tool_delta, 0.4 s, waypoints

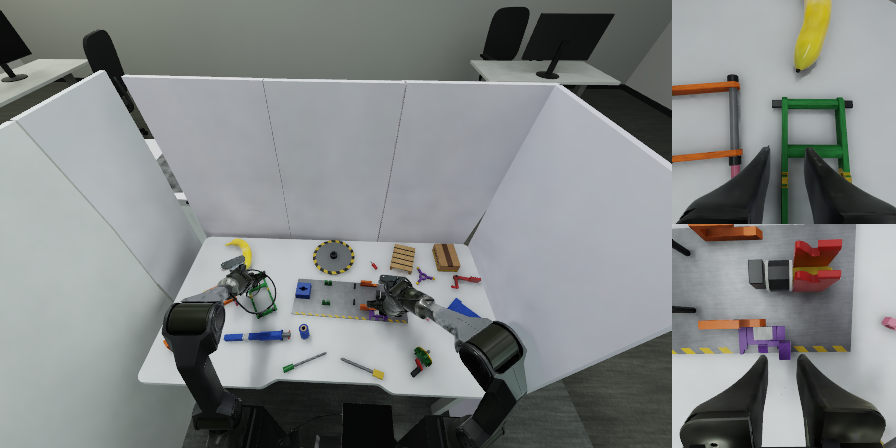R 171 863 409, 0 97 25, 100 2 -9, 22. L -331 873 515, -23 86 44, 88 0 47, 27. Camera 944, 0 73 68, 100 0 0

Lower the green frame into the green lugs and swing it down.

R499500499500499499499 L501499510500499501499
